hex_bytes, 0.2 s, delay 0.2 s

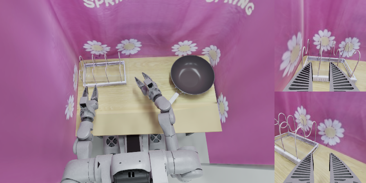R 7 1165 542, -43 44 79, 85 -11 52, 49. L -303 1115 441, -7 35 93, 99 -8 10, 49. Camera 1327, -1 94 35, 100 1 0

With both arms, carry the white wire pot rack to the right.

87268087189C87A84E94D83280A8BA80680884294E
